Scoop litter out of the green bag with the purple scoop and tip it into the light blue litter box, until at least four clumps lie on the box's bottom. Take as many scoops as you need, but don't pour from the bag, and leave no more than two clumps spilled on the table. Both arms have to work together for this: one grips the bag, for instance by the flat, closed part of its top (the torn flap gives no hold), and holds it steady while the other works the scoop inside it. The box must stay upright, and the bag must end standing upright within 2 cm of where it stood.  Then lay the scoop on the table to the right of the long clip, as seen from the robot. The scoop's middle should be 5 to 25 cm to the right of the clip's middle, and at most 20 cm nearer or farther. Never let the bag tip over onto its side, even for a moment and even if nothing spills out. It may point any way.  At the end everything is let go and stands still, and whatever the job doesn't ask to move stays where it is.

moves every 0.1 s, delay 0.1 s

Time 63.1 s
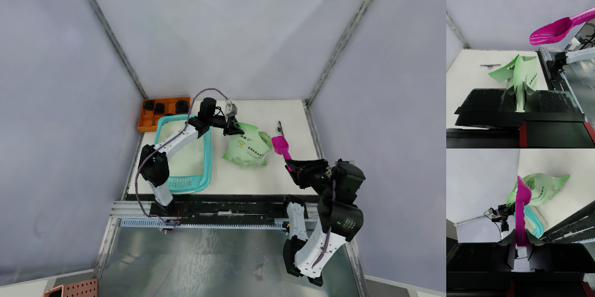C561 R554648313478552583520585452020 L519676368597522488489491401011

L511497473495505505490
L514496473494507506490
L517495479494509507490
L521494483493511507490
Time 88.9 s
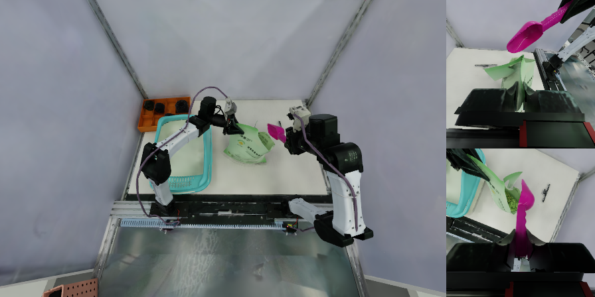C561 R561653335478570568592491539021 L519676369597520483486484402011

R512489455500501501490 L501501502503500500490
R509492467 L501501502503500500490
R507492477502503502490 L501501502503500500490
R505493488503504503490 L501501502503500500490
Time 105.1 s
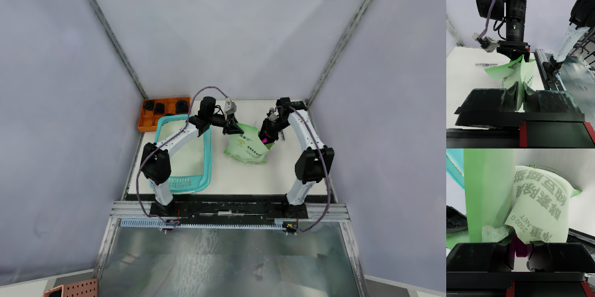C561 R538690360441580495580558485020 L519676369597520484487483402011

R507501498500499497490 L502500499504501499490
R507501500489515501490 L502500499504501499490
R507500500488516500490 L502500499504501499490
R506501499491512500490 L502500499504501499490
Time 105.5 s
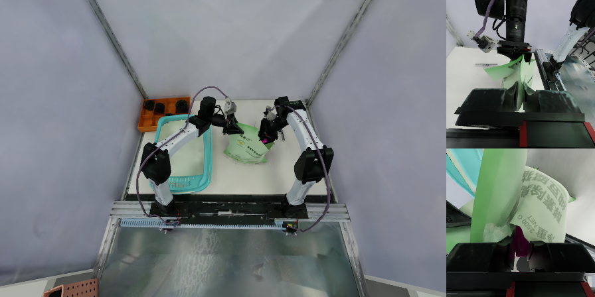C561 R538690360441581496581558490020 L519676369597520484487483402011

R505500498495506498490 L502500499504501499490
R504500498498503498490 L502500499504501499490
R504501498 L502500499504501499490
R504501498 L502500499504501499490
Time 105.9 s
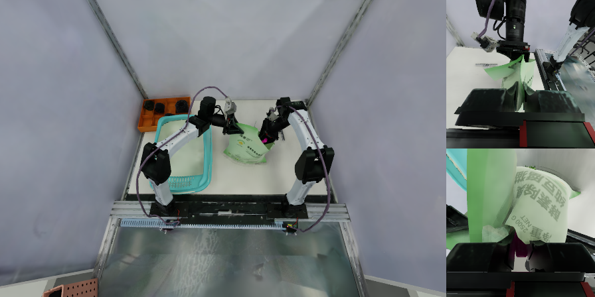C561 R539690361440580496579559481020 L519676369597520484487483402011

R504501498 L502500499504501499490
R504501498 L502500499504501499490
R504500498 L502500499504501499490
R503500497 L502500499504501499490
R503500497 L502500499504501499490
R503500497 L502500499504501499490
R503500498 L502500499504501499490
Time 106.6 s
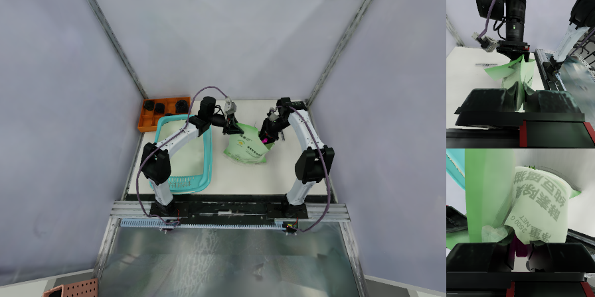C561 R539690361439579496578559480020 L519676369597520484487483402011

R503500498 L502500499504501499490
R503500498 L502500499504501499490
R502500498 L502500499504501499490
R502500499 L502500499504501499490
L502500499504501499490
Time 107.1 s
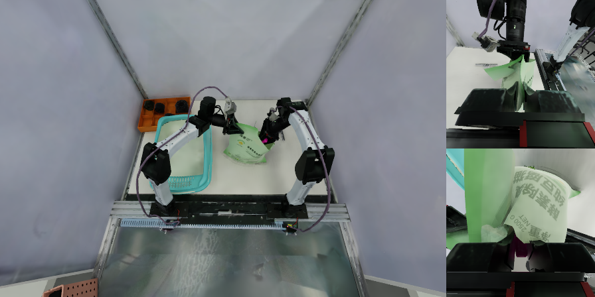C561 R539690360440580496579558480020 L519676369597520484487483402011

L502500499504501499490
L502500499504501499490
L502500499504501499490
R501503501492511502490 L502500499504501499490
R501505502484523505490 L502500499504501499490
R501505502480529507490 L502500499504501499490
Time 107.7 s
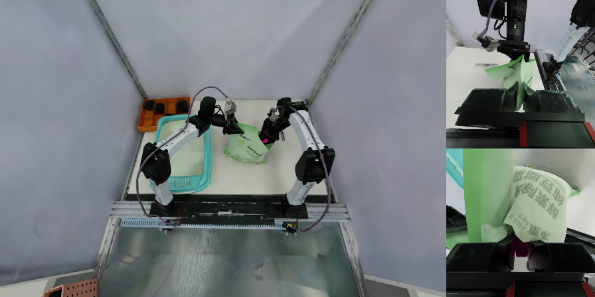C561 R539690360439579496578558476020 L519676369597520484487483402011

R500505504479530507490 L502500499504501499490
R497504506482526506490 L502500499504501499490
R495505506484523506490 L502500499504501499490
R495505506489516505490 L502500499504501499490
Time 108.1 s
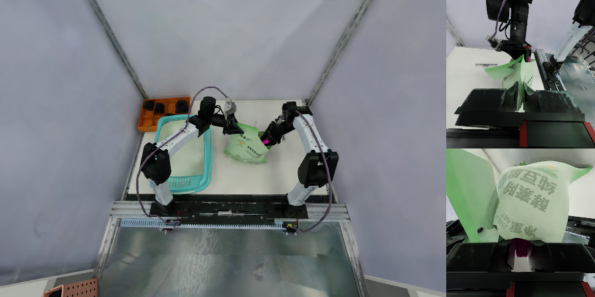C561 R540689360435576500564555447020 L519676369597520484487483402011

R495506506493510504490 L502500499504501499490
R493506506505490500490 L501500499504501499490
R492506506517473496490 L501500500504501499490
R491506505527459493490 L502500499504501499490
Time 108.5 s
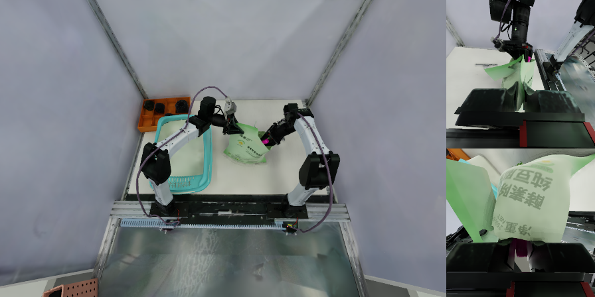C561 R540689360434575501560554440020 L519676369597520484487483402011

R490506504533450490490 L501500499504501499490
R491506502526461493490 L501501499504501499490
R492506502516474497490 L501500499504501499490
R494507504498499504490 L501500499504501499490
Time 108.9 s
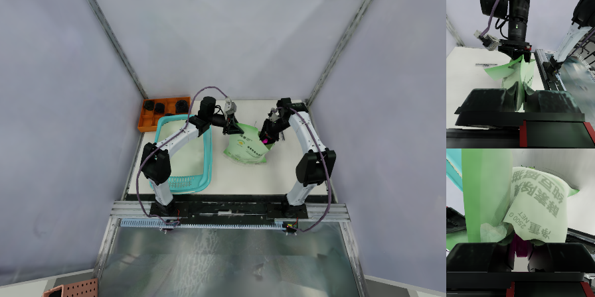C561 R539690360442581499580557481020 L519676369597520484487483402011

R495507506485517509490 L501500499504501499490
R494507507476531512490 L502500499504501499490
R493507507470540515490 L501500499504501499490
R491506506477530511490 L501500499504501499490
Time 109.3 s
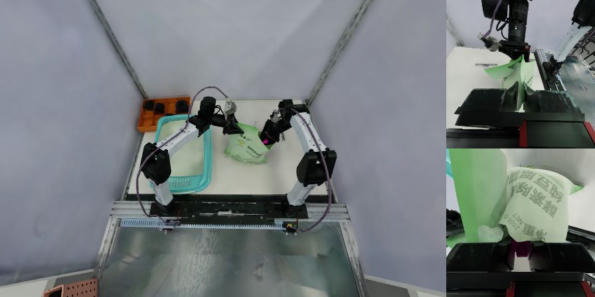C561 R539690360437578499573559465020 L519676369597520484487483402011

R491506507485520508490 L501501500504501499490
R490507507499498503490 L501501500504501499490
R489507506511480499490 L501501500504501499490
R489507504521467495490 L501501500504501499490
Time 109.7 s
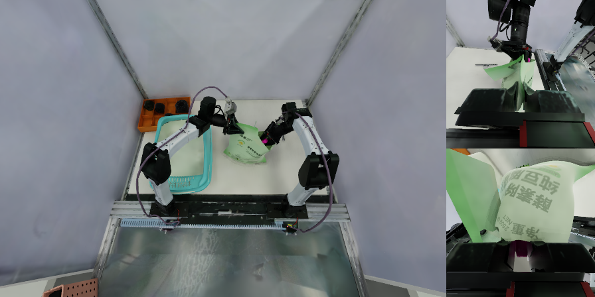C561 R539690360435576503563556447020 L519676369597520484487484402011

R488507503527459493490 L501501499504501499490
R489507502521468495490 L501501499504501499490
R489508502514478499490 L501501499504501499490
R490508505501494504490 L501501499504501499490
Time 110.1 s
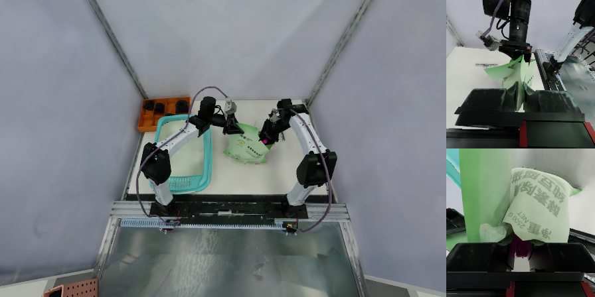C561 R538690360441581501578558477020 L519676369597520484487483402011

R489508507493506507490 L501501499504501499490
R489508507492507507490 L501500499504501499490
R489508507493506507490 L501500499504501499490
R489507506496502506490 L501500499504501499490
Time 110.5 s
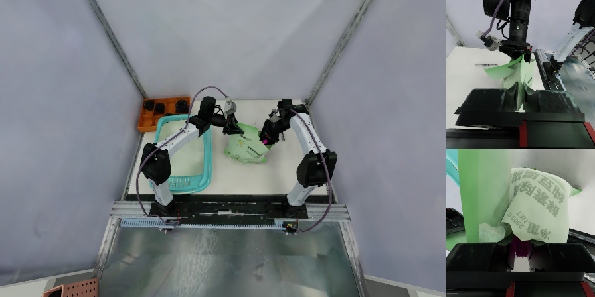C561 R539690360440580501577558474020 L519676369597520484487483402011

R489507506498500505490 L501500499504501499490
R489507506498499505490 L501501499504501499490
R490507506499499505490 L501500499504501499490
R490507506499499505490 L501500499504501499490
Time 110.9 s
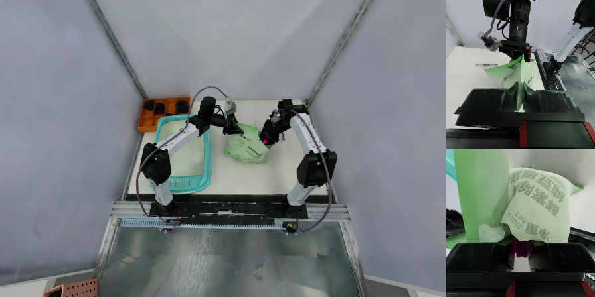C561 R538690360439579500576558472020 L519676369597520484487483402011

R490508506499499504490 L501500499504501499490
R490507506499498504490 L502500499505501499490
R491507506499498504490 L502500499505501499490
R491507506500498504490 L502500498505502499490
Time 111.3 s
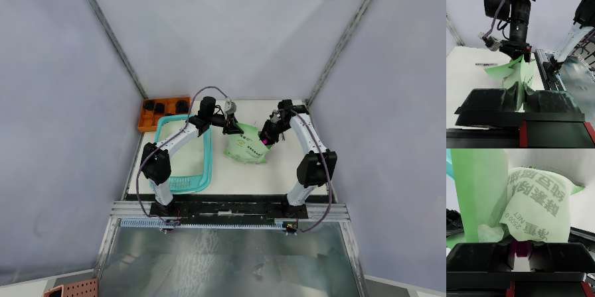C561 R538690360439579500576559471020 L519676369597520484488483402011

R491507506500498504490 L502500499505501499490
R491507506500498503490 L502500499505501499490
R491507507500498503490 L502500498505502499490
R491507507500498503490 L502500498505502499490
R491507507500498503490 L502500498505502499490
R491507507500498503490 L502500498505502499490
R494506506500498505490 L505499498505502500490
R497505505501497506490 L508497497505502502490
R504504504502497509490 L516495496506502505490
R509502503503496512490 L524492494506501507490
R515500501505496514490 L532490492507502510490
R517498499506495515490 L536489489508502511490
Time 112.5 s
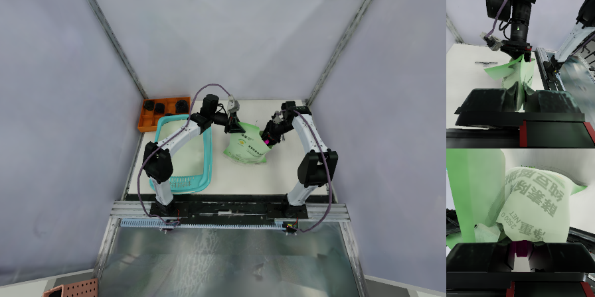C561 R541690360434575500571563469020 L522675370596525485489482402011

R517498499508494515490 L535491488509503512490
R516499498509493514490 L533493487509503511490
R512499499509493512490 L526496488508503509490
R509500500509493510490 L520498490507504506490
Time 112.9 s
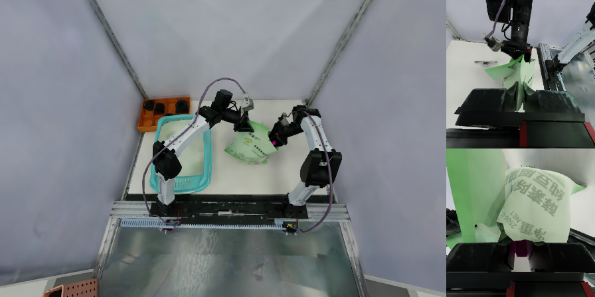C561 R548690358425566502562573471020 L531672368592537486492483402011

R505500501511491505490 L506501494506504501490
R503499501513489502490 L495503498504504496490
R503495502514488504490 L487505500503503493490
R504491504513487506490 L482507501503503491490
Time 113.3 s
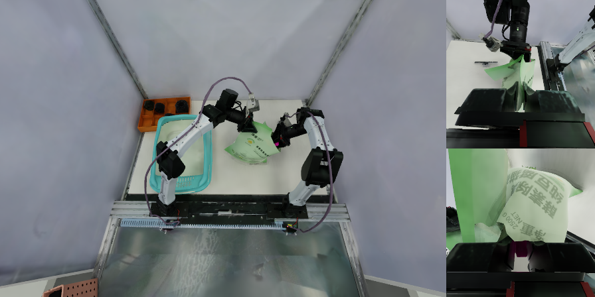C561 R551690357422563502561576479020 L534671366591539486491486401011

R508488508509491511490 L477508504501503491490
R510486510506496516490 L474509507500502491490
R514483508501503516490 L475510507499503492490
R516481505498508514490 L475510505499503492490
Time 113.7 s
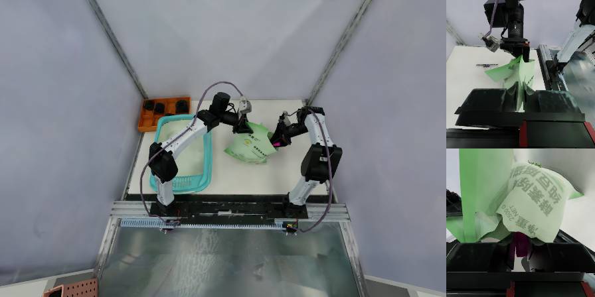C561 R553689357418557498557581486020 L529673367594531486489487401011

R515477501497512510490 L477510504499502492490
R513472499497514507490 L478510503500502492490
R514468493497517505490 L483508503500501495490
R516464487497519502490 L488506504
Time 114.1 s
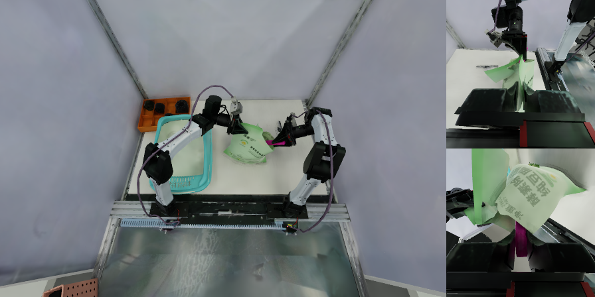C561 R558687358414551504549584475020 L523674368596523484487487402011

R515459481500519500490 L492505503
R511454480503519499490 L494504502
R506452478507517499490 L494504502
R504453476508516500490 L494504502
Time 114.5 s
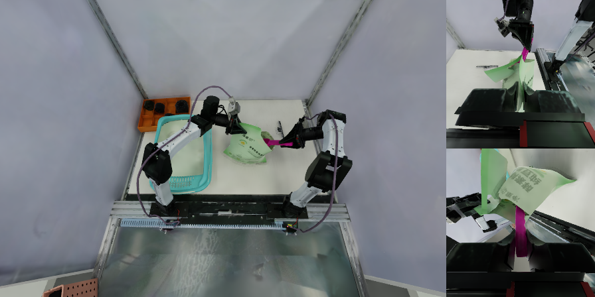C561 R564680353420557518549580466020 L522675368596522484487487402011

R502455475510516500490 L494504502
R501457473510516500490 L494504502
R497460471509518500490 L492505503500500499490
R495462470508520499490 L490506504500499498490
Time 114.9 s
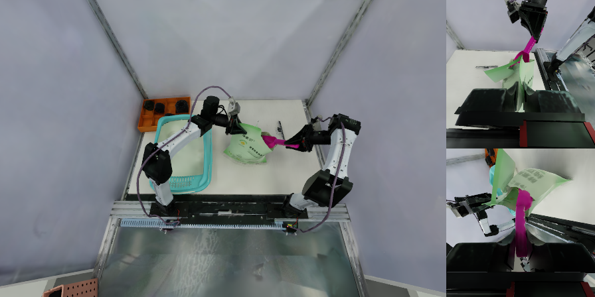C561 R567671346428559535549580465020 L522675368596521483486487402011

R492466470507523503490 L491505503
R493470472506525506490 L493504502
R492475474507527509490 L496503502
R491478476508527510490 L496503502
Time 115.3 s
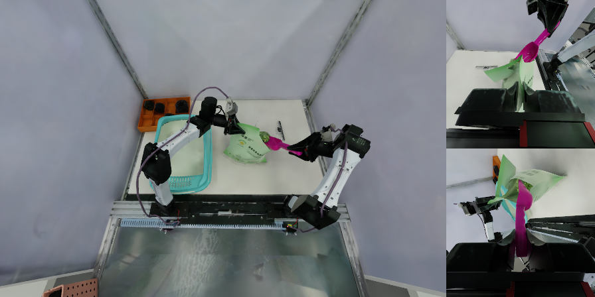C561 R566665335441560554543580457020 L521675368597519483486486402011

R485478478512525511490 L496503501
R481475480516524510490 L496503501
R477472485519520510490 L496503501
R475470489520517509490 L496503501
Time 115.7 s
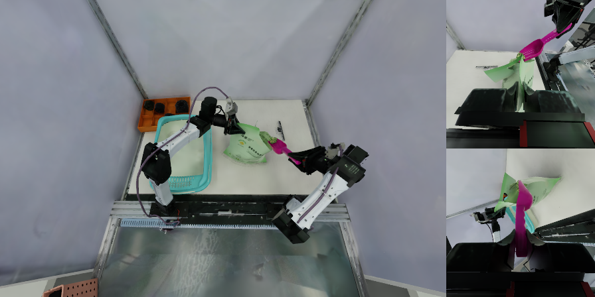C561 R563664327461556573527583450020 L521676369597519483486486402011

R477472494518510509490 L496503501
R480475498515505508490 L496503501
R484478500512500508490 L496503501
R486480500511497506490 L497503501
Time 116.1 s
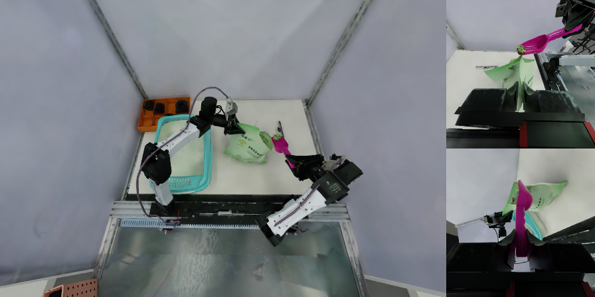C561 R560662325474548584517588455020 L521676369597519483486486402011

R488480501511496504490 L496503501
R488481501510495503490 L496503501
R488482500510494502490 L496503501
R488482500510494502490 L496503501
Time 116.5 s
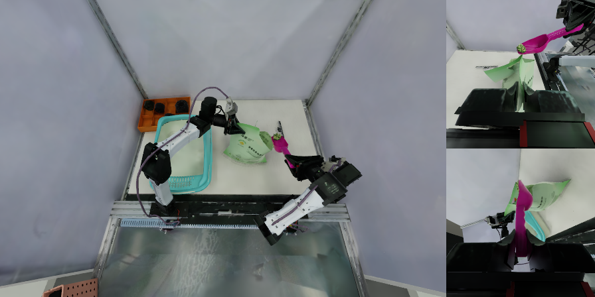C561 R559661325474546585513589456020 L521676369597519483486486402011

R489483501510494502490 L496503501
R491485500508495501490 L496503501
R493487500507496500490 L496503501
R495490500505498500490 L496503501
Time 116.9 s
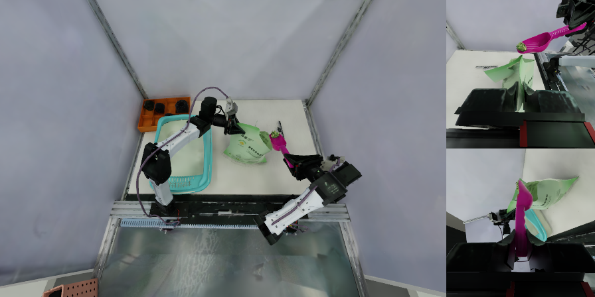C561 R557659325470541586514591461020 L521676369597519483486486402011

R498494501503499501490 L496503501
R500498501 L496503501
L496503501
L496503501
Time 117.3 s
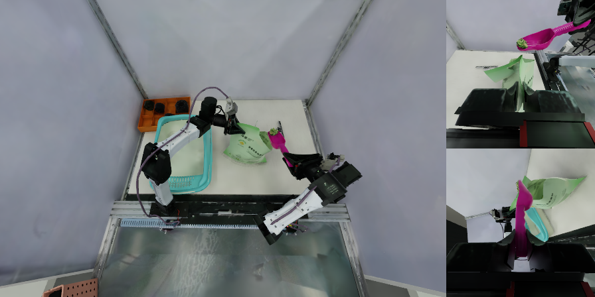C561 R556656325469538587515593465020 L521676369597519483486486402011

L496503501
L496503501
L496503501
L496503501
L497503501
L496503501
L496503501
R500501499499500498490 L496503501
R498500498500499497490 L496503501
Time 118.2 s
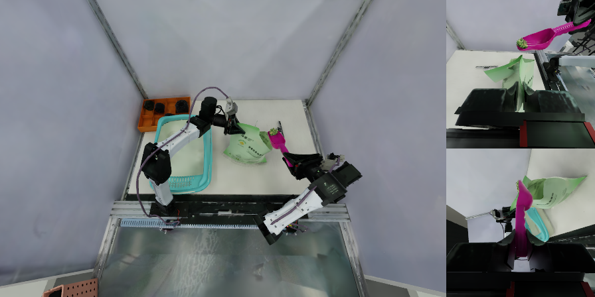C561 R556656325469538587514593465020 L521676369597519483486486402011

R493498494501497494490 L496503501
R488496491502495491490 L496503501
R479493485504491489490 L496503501
R482496487503492490490 L496503501
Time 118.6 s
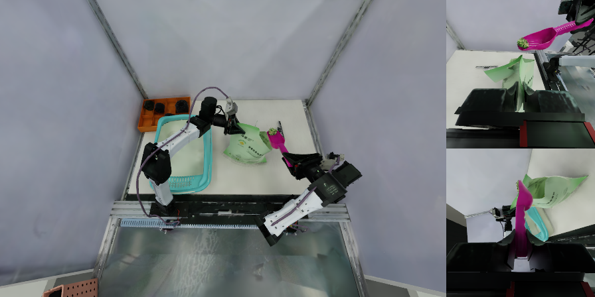C561 R554655324467537587517593466020 L521676369597519483486486402011

R487499489502495492490 L496503501
R494502494501499494490 L496503501
R497503496500500495490 L496503501
R497503496500500496490 L496503501
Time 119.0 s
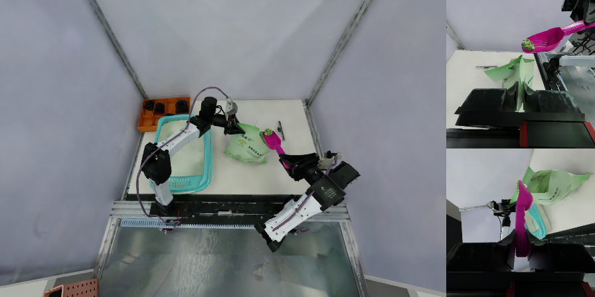C561 R551654322464537586522593470020 L521676369597519483486486402011

R497503496500500496490 L496503501
R497502496500500496490 L496503501
R498502497500500497490 L496503501
R499501498 L496503501
L496503501
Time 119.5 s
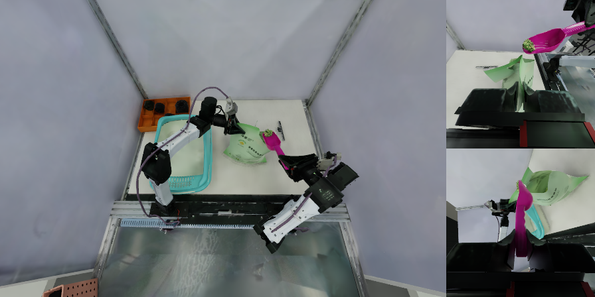C561 R551655321465538586525592470020 L521676369597519483486486402011

L497503501
L496503501
L496503501
L496503501
R499501500500498500490 L497503501
R497501499500496501490 L496503501
R494504498501491501490 L496503501
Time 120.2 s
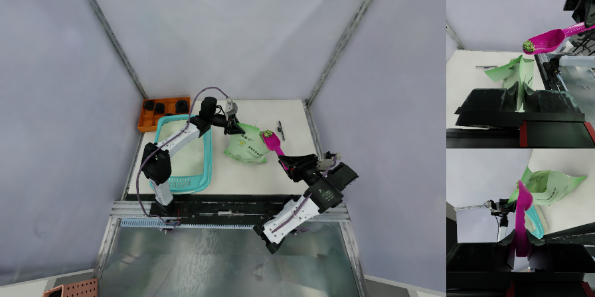C561 R550655321465538585526592470020 L521676369597519483486486402011

R492506498501486502490 L496503501
R487510498501480503490 L496503501
R484511500502475504490 L496503501
R481511504503473503490 L496503501
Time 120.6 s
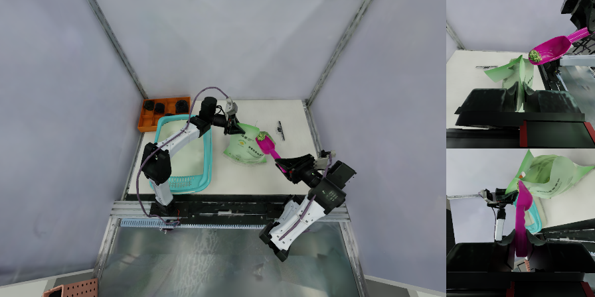C561 R547657318450538577530592474020 L521676369597519483486486402011

R481510511504476503490 L496503501
R479509520504480502490 L496503501
R475510525504482502490 L496503501
R466509526505484501490 L496503501
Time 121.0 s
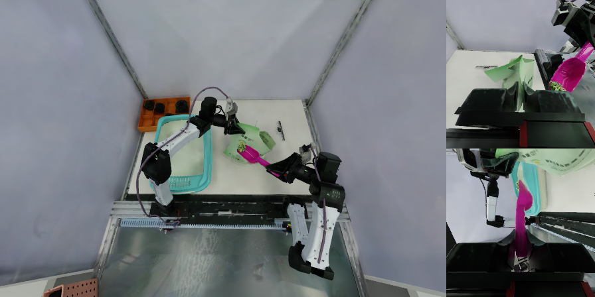C561 R538663315424537553535593486020 L521676369597519483486486402011

R460510529505487501490 L496503501
R451513532505492500490 L496503501
R444515533505495500490 L496503501
R438515534505501499490 L496503501
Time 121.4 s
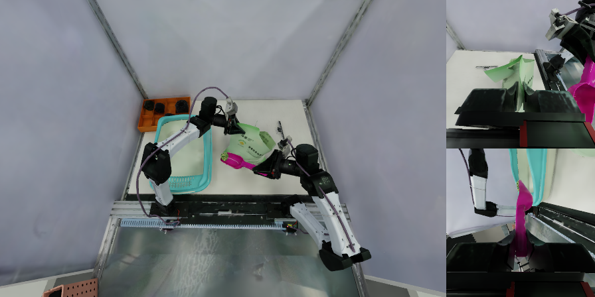C561 R525669316414539532540592496020 L521676369597519483486486402011

R435513534504506499490 L496503501
R433513533504511499490 L496503501
R433514532505514499490 L496503501
R435515531508516498490 L496503501
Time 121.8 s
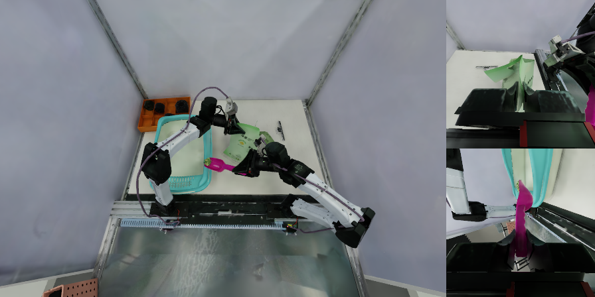C561 R505679319415547524548587498020 L521676369597519483486486402011

R436513530511517498490 L496503501
R438510530519514497490 L496503501
R438505532526511496490 L496503501
R442505535537505492490 L496503501
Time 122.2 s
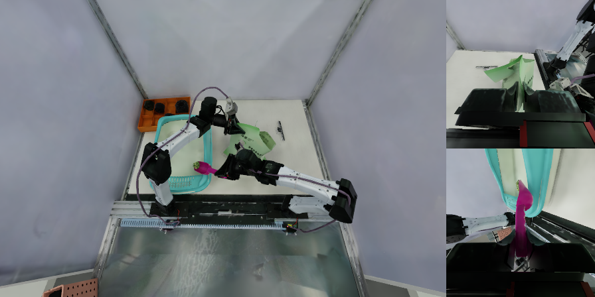C561 R486691321423557529560580501020 L521676369597519483486486402011

R447512537544500486490 L496503501
R462512539550492484490 L496503501
R474508540552486483490 L496503501
R491496535555481482490 L496503501
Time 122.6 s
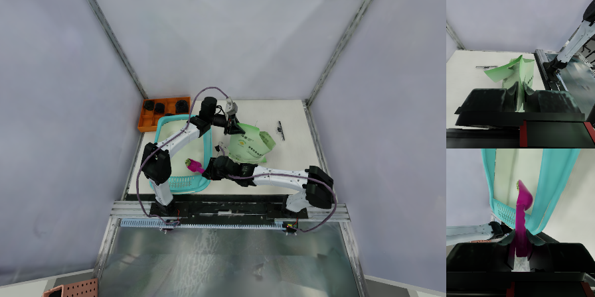C561 R472703326431560542572561531020 L521676369597519483486486402011

R499486528558477482490 L496503501
R503481521558474480490 L497503501
R506483515558472477490 L496503501
R506483514555471473490 L496503501
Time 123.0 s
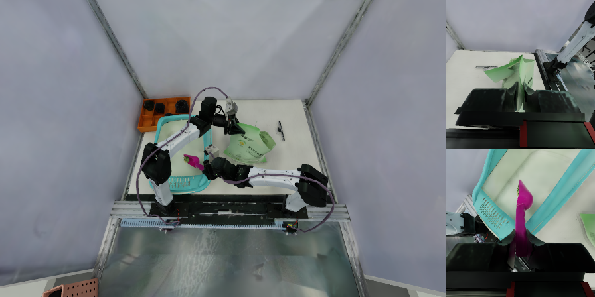C561 R472706331431553550567521571020 L521676369597519483486486402011

R504480515553470471490 L496503501
R500478516548471472490 L496503501
R497478516543471473490 L497503501
R494479513532477479490 L496503501
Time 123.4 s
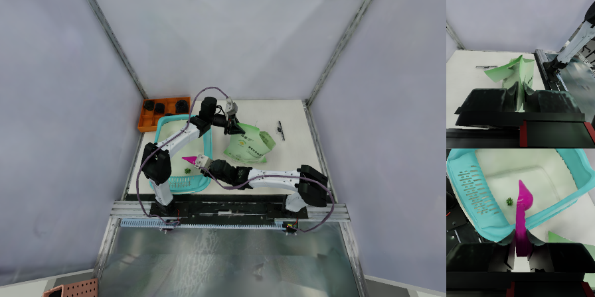C561 R475705335432552551539468586020 L521676369597519483486486402011

R493486510524482484490 L496503501
R496494507515490490490 L496503501
R497498506509495495490 L496503501
R497496505505498499490 L496503501
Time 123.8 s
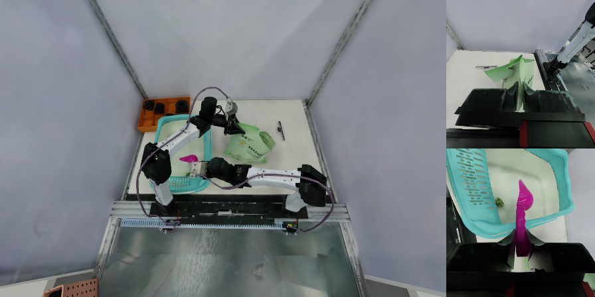C561 R474701337431553549516444582020 L521676369597519483486486402011

R496494505503500501490 L496503501
R496494505 L496503501
R496494505501501503490 L496503501
R496493504501501503490 L497503501
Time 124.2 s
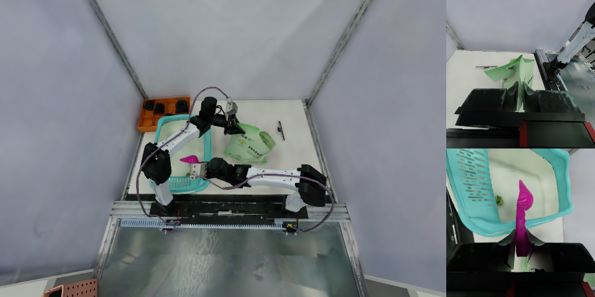C561 R474702337432554549512442581020 L521676369597519483486486402011

R496493504501501503490 L496503501
R497493504501501503490 L496503501
R497494504501501503490 L496503501
R498496502 L497503501
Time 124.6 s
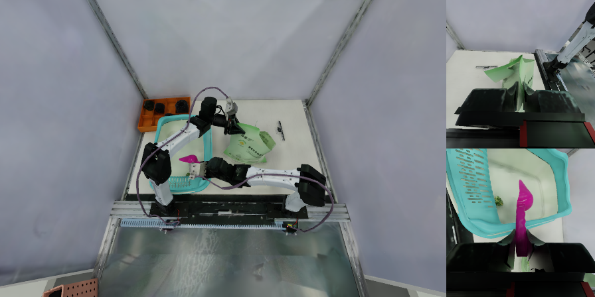C561 R474701338431553549513442580020 L521676369597519483486486402011

R499498501 L497503501
L496503501
L496503501
L496503501
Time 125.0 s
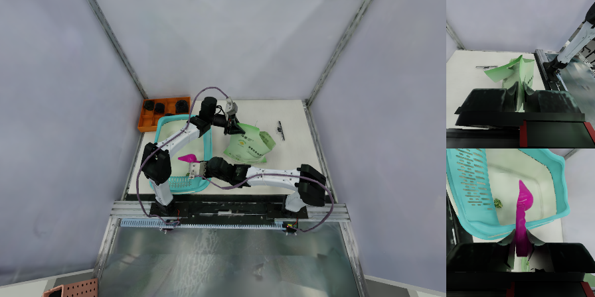C561 R473700338430552550514442580020 L521676369597519483486486402011

L496503501
R501502500 L496503501
R501502500 L497503501
R501502500 L497503501
R501502500 L496503501
R501502500 L496503501
R504501498495503503490 L496503501
R506500497491506506490 L496503501
R512496493480514516490 L496503501
R518492490471521524490 L497503501
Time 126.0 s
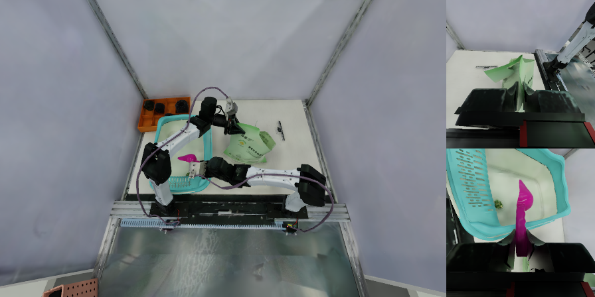C561 R473700338430551550517445581020 L520676369597519483486486402011

R524487488462526532490 L496503501
R524478488457530538490 L496503501
R522474489454531540490 L496503501
R520475488451530541490 L497503501
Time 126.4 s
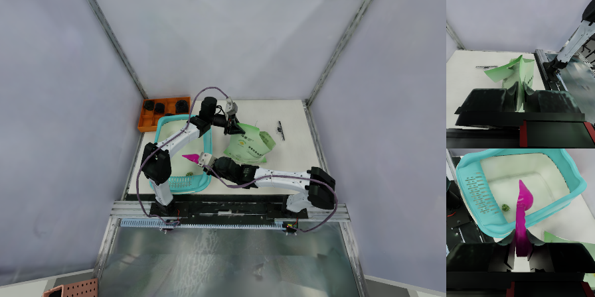C561 R478698334428549550546479586020 L520676369597519483486486402011

R521476488449528540490 L497503501
R523476489447526539490 L496503501
R528471489445523538490 L496503501
R534470489443521536490 L496503501
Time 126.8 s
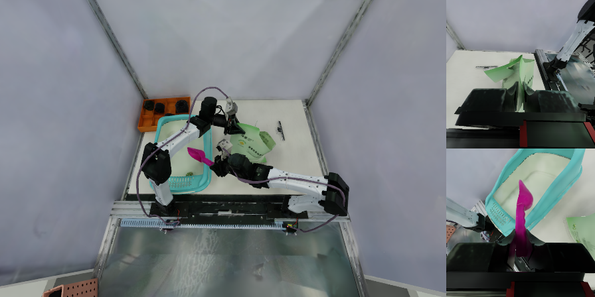C561 R483689331425541552565536567020 L520676369597519483486486402011

R547466488442517531490 L496503501
R557464486442513527490 L497503501
R567464483451507517490 L496503501
R572459478461502510490 L496503501
